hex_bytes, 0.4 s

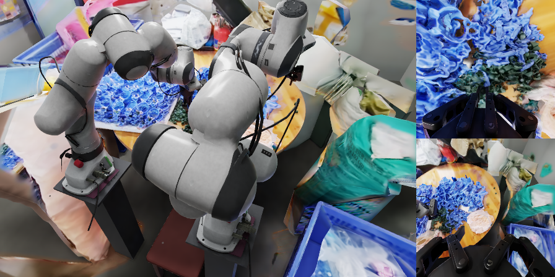R 252 512 811, 16 87 47, 93 2 -36, 88. L -107 874 1091, 0 100 0, -19 0 -98, 15. Camera 920, 0 71 71, 100 0 0

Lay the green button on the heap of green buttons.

8008008008008008000007FA7FF7FC800800800973
